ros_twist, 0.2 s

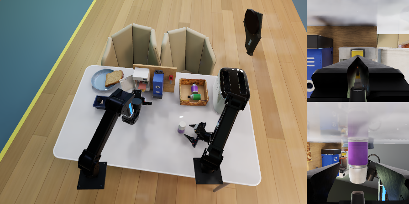R 251 -238 51, 54 80 -28, -83 56 -1, 71. L 509 52 84, 92 -18 -34, 19 98 0, 0. Camera -191 -28 1101, 54 0 -84, -4 -100 -3

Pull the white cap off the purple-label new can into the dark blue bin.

right_twist: {linear: {x: -0.001, y: 0.001, z: 0.003}, angular: {x: 0.00, y: 0.00, z: 0.00}}
right_gripper: {position: 0.072}
left_twist: {linear: {x: 0.000, y: 0.000, z: 0.000}, angular: {x: 0.00, y: 0.00, z: 0.00}}
left_gripper: {position: 0.000}
